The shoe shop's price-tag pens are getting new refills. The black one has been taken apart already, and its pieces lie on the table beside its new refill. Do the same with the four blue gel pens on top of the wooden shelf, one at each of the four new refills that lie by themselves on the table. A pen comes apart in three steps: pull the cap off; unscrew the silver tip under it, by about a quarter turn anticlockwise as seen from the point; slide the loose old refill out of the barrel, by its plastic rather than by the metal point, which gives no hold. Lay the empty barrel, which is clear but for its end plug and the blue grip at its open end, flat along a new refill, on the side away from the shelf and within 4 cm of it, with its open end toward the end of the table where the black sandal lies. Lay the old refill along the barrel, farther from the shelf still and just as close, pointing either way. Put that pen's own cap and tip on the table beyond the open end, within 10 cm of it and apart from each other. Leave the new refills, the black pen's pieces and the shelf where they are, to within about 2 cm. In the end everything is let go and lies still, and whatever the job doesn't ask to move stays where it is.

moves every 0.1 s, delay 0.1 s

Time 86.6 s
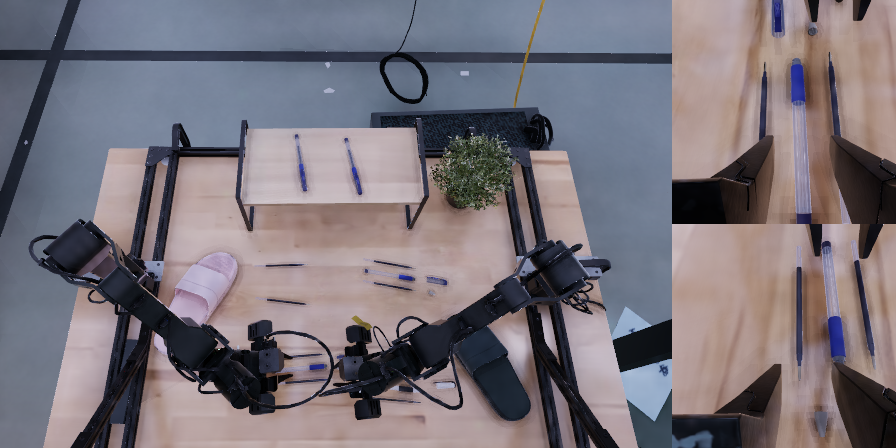C566 R498752276430571494491499600026 L476752281568573506509500400028

hold
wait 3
L500499499
L502499502501501501500
L505499504503502501500
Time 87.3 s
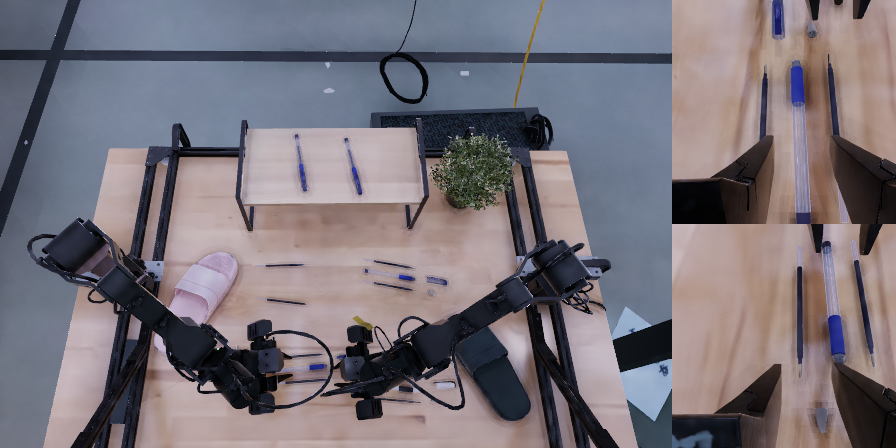C566 R499752276430571494491499600026 L476751281568573506509500400028

L508497506505503502500
L511495509506503502500
L513495511507504503500
L515494514509505504500
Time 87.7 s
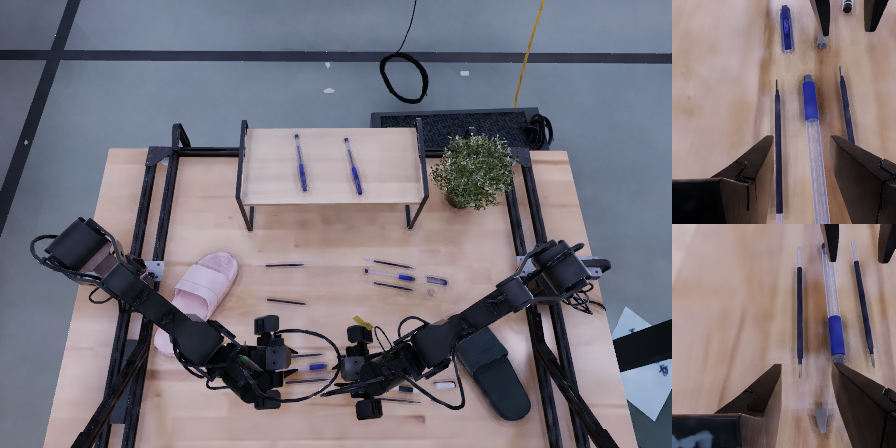C566 R499752276430571494491499600026 L478750284567574508506505400028

L516494516510506505500
L517492519511507506500
L518491522511508506500
L519489525511508507500
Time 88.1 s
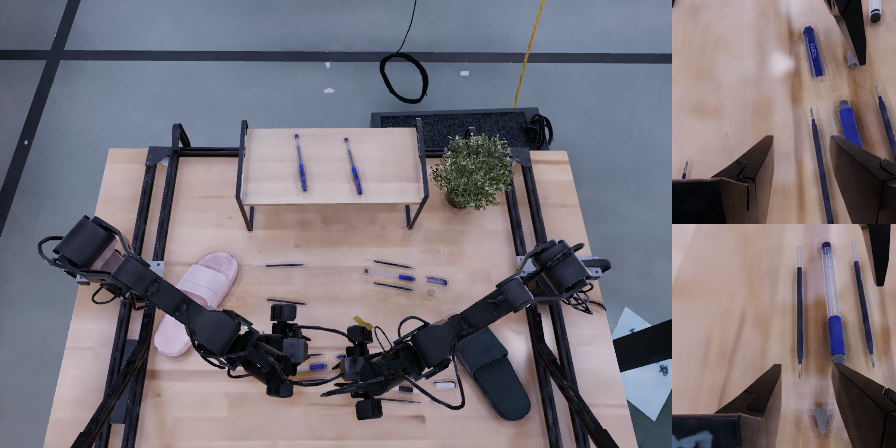C566 R499752276430571494491499600026 L485748290563577513497518402028

L519489528512509508500
L518488531512510508500
L517487534512510509500
L516486535511511510500
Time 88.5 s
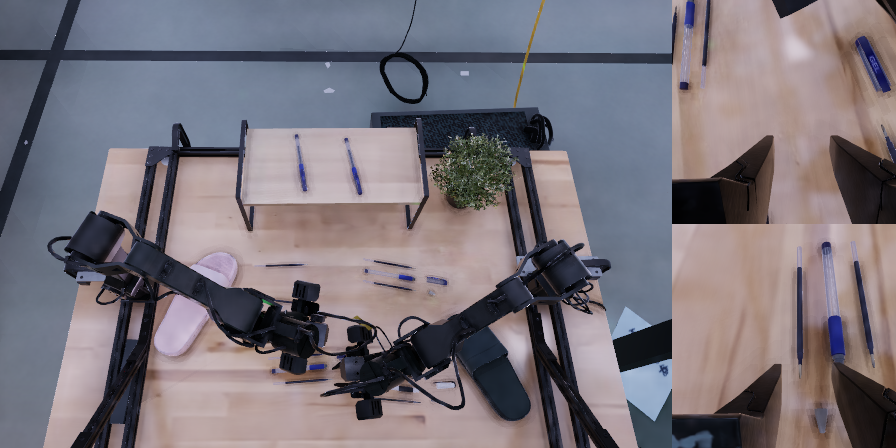C566 R499752276430571494491499600026 L493743303555581519481534408028

L515485538511512510500
L513485540511512510500
L510484543510512510500
L507482544509513511500
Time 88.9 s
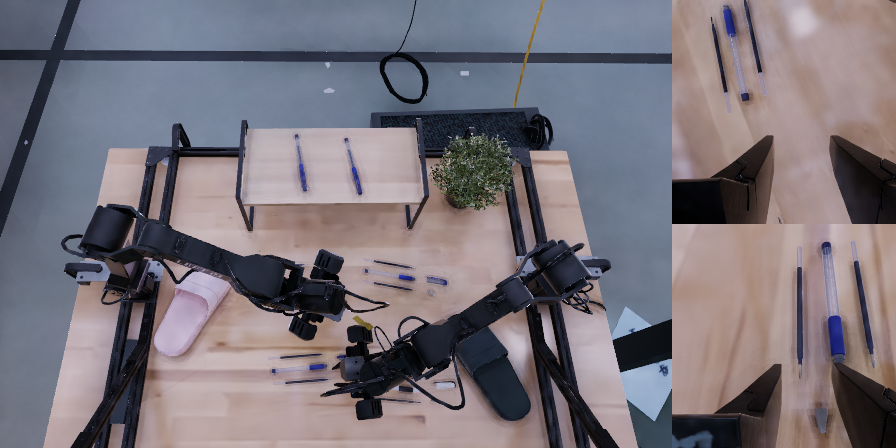C566 R499752276430571494491499600026 L499737319547585523461544419028

L505482545508513511500
L502482544508514511500
L499483545507514511500
L496482545506514510500
